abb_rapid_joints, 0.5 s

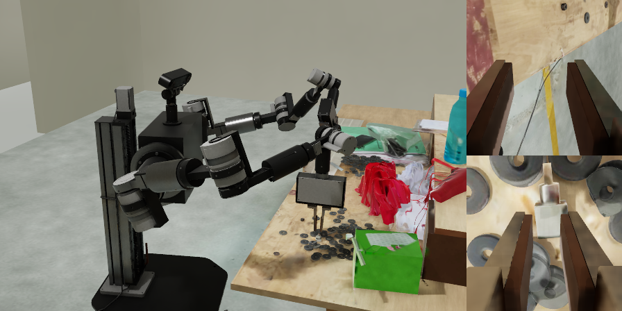R joints 22 62 -4 -65 105 104 -44, 621 -396 44, 0 0 -100, 99 -13 0, 11. L joints -14 88 133 52 70 95 -49, 632 19 168, -15 -80 -59, -23 -55 80, 23. Torso joints 318. Base. Head -18 22. Camera 569 -1861 802, -13 93 -34, 99 14 0
T_ROB_R: MoveAbsJ [21.8,62.4,-4.1,-64.6,105.1,104.0,-44.1], vmax, fine, tool0;
T_ROB_R: g_MoveTo 11.2;
T_ROB_L: MoveAbsJ [-14.4,87.8,132.8,52.2,69.9,94.9,-49.3], vmax, fine, tool0;
T_ROB_L: g_MoveTo 22.6;
Set_torso [317.8];
Set_base [0.0,0.0,0.0];
Set_head [-17.9,21.9];

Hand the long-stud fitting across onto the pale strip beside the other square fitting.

T_ROB_R: g_MoveTo 11.4;
T_ROB_L: MoveAbsJ [-13.6,86.5,138.6,51.7,48.4,69.8,-45.5], vmax, fine, tool0;
T_ROB_L: g_MoveTo 22.5;
Set_head [-17.8,22.0];
